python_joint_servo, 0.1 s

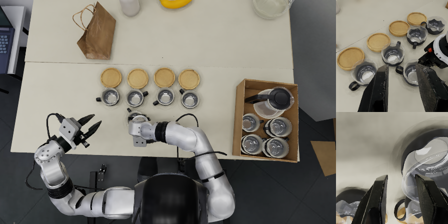R joints -105 7 102 30 -4 3 64, 263 114 43, 29 0 -96, 1 100 0, 25. L joints 7 60 57 -25 -38 58 -71, 232 251 213, 69 -58 -44, -64 -77 1, 26. Camera 142 1 896, 18 2 -98, 3 -100 -1
right.servo_j([-1.839, 0.115, 1.781, 0.519, -0.066, 0.056, 1.111])
right.gripper.move(0.025)
left.servo_j([0.121, 1.047, 0.989, -0.431, -0.665, 1.010, -1.242])
left.gripper.move(0.026)

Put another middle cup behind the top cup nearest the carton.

right.servo_j([-1.934, 0.019, 1.706, 0.371, -0.008, 0.133, 1.194])
right.gripper.move(0.027)
left.gripper.move(0.027)
